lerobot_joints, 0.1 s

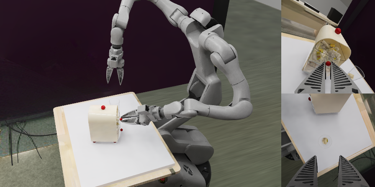R joints 65 -35 -139 -112 99 -58 12, 464 -187 213, 11 -2 -99, 90 -43 10, 69. L joints 94 34 -7 -130 -66 43 2, 499 106 141, 72 -56 -42, -34 -80 49, 14. Camera 816 1244 1123, -29 -77 -56, -94 35 0
{"right_j1.pos": 64.6, "right_j2.pos": -34.6, "right_j3.pos": -139.0, "right_j4.pos": -112.2, "right_j5.pos": 98.9, "right_j6.pos": -58.0, "right_j7.pos": 11.9, "right_grip.pos": 58, "left_j1.pos": 94.4, "left_j2.pos": 33.8, "left_j3.pos": -7.2, "left_j4.pos": -130.5, "left_j5.pos": -65.8, "left_j6.pos": 43.2, "left_j7.pos": 2.1, "left_grip.pos": 12}

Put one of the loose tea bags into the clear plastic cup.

{"right_j1.pos": 64.7, "right_j2.pos": -34.5, "right_j3.pos": -139.2, "right_j4.pos": -112.2, "right_j5.pos": 99.0, "right_j6.pos": -57.8, "right_j7.pos": 11.9, "right_grip.pos": 58, "left_j1.pos": 94.3, "left_j2.pos": 33.7, "left_j3.pos": -7.1, "left_j4.pos": -130.4, "left_j5.pos": -65.8, "left_j6.pos": 43.2, "left_j7.pos": 2.1, "left_grip.pos": 29}
